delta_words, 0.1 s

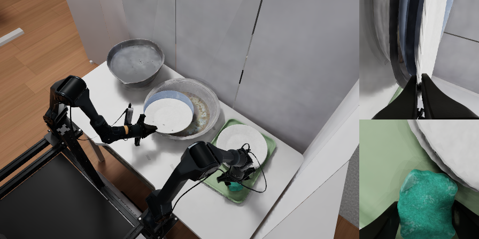R 232 1176 461, 0 100 0, 96 0 27, 57. L -117 1098 681, 85 38 36, 24 -89 39, 5. Camera 1198, 0 83 55, 100 0 0

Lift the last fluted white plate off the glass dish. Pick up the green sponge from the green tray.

R left 3 up 40 near 4 tipaway 0 close 17 L left 1 up 44 away 1 tipaway 1 tipright 1 close 5
